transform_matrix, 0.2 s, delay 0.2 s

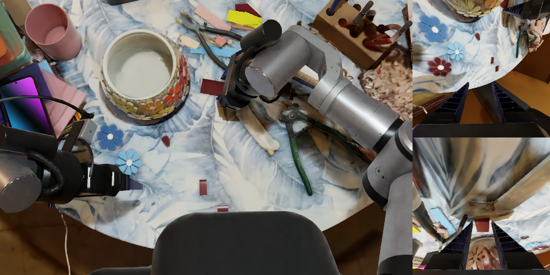R 428 -39 13, 7 26 -96, -97 25 0, 45. L 211 153 122, 0 -54 -84, 0 -84 54, 56. Camera 145 3 1107, 16 0 -99, -2 -100 0
right matrix: -0.240 -0.968 0.071 0.428 -0.931 0.251 0.265 -0.039 -0.274 -0.002 -0.962 0.013; gripper: 0.045
left matrix: 1.000 -0.002 0.002 0.211 0.000 -0.841 -0.541 0.153 0.003 0.541 -0.841 0.122; gripper: 0.056

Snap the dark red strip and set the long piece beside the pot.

right matrix: -0.240 -0.968 0.070 0.425 -0.931 0.250 0.266 -0.042 -0.275 -0.001 -0.961 0.029; gripper: 0.046
left matrix: 1.000 -0.002 0.003 0.211 0.000 -0.841 -0.542 0.153 0.004 0.542 -0.841 0.122; gripper: 0.057
